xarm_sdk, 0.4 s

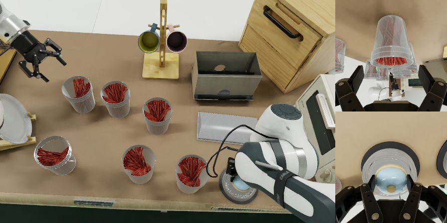R 253 -263 36, -20 4 -98, -21 -98 0, 64. L 580 397 152, -32 -64 -70, 89 -45 0, 88. Camera 2 6 857, 53 -1 -85, 3 -100 4
right.set_servo_cartesian([253.3, -262.6, 35.8, 179.9, 11.5, -12.4])
right.set_gripper_position(625)
left.set_servo_cartesian([579.8, 396.9, 151.7, 179.6, 45.5, 62.7])
left.set_gripper_position(850)

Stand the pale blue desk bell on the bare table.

right.set_servo_cartesian([255.3, -263.4, 41.4, 179.9, 12.0, -11.4])
right.set_gripper_position(230)
left.set_servo_cartesian([579.6, 396.9, 151.7, 179.6, 45.5, 62.7])
